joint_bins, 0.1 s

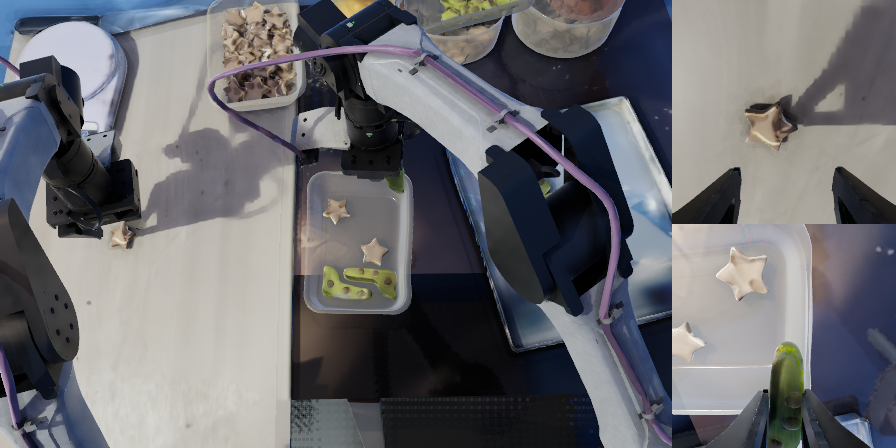R joints 27 136 119 -73 1 -50, 412 -43 83, 0 -2 -100, 97 -23 1, 16. L joints 6 126 97 -65 0 2, 399 289 67, -6 -1 -100, 7 -100 1, 47. Camera -1 8 860, 41 1 -91, -14 -99 -8

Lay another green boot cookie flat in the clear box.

128 128 128 128 128 128 38 128 128 128 128 128 128 133
